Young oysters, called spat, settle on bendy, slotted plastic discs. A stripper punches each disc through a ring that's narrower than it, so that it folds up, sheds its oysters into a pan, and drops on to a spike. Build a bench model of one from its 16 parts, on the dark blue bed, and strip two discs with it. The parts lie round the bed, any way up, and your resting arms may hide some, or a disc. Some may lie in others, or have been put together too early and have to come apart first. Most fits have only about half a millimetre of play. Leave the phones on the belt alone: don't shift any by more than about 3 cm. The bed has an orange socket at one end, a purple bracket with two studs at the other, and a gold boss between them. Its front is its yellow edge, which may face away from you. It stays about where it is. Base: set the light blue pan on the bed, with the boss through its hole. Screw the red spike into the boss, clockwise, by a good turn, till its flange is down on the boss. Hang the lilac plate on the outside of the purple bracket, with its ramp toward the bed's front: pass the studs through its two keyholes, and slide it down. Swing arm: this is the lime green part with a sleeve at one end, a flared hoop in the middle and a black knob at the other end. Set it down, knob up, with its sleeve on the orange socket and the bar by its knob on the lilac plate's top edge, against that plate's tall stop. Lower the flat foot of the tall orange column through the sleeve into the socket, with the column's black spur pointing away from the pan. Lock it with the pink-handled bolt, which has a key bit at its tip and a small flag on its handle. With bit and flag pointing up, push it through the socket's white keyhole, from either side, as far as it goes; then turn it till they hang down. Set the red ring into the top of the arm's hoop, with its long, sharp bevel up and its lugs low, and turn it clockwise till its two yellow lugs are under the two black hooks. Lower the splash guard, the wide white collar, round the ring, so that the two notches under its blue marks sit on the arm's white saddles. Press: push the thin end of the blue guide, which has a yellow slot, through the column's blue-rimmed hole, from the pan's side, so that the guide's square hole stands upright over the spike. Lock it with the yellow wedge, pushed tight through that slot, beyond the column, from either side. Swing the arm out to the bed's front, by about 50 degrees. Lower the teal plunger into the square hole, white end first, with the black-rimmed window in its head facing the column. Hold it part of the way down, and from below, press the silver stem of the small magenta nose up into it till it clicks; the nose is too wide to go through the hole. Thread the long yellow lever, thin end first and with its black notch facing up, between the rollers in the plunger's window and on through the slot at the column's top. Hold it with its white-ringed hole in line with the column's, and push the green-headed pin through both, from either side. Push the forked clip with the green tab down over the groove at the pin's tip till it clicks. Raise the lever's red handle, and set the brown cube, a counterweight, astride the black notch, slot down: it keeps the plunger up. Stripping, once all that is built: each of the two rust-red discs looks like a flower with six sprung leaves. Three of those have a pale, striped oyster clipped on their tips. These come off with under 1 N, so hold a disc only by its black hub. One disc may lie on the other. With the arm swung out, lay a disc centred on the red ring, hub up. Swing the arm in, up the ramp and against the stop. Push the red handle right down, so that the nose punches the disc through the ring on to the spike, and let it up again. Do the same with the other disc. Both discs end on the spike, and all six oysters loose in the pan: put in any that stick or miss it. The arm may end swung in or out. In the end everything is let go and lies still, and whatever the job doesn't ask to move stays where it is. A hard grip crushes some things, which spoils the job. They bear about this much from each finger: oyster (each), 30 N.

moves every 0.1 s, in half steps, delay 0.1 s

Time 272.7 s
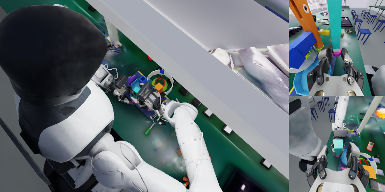C569 R490701331421528555557500582071e542650224 L491737330581510442441499419027e400676410

R500500500500500500509
hold
hold
hold
